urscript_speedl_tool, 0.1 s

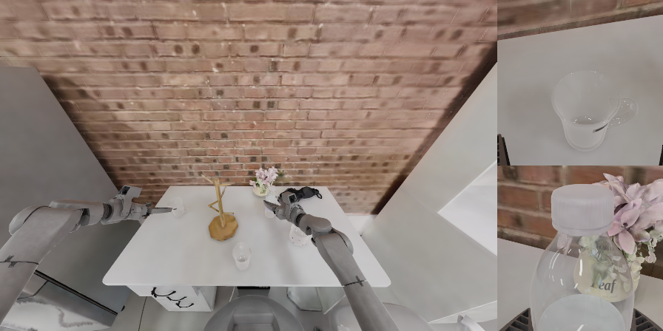R 128 596 559, -37 42 83, 91 0 41, 70. L -456 566 484, 18 71 68, 97 0 -26, 116. Base. Camera 721, 0 54 84, 100 0 0

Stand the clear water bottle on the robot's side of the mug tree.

speedl(in_tool([0.061, -0.008, -0.028, 0.00, 0.00, 0.00]), a=5) # right
rq_move(193) # right
speedl(in_tool([0.000, 0.000, 0.000, 0.00, 0.00, 0.00]), a=5) # left
rq_move(5) # left
set_base([0.000, 0.000, 0.00])
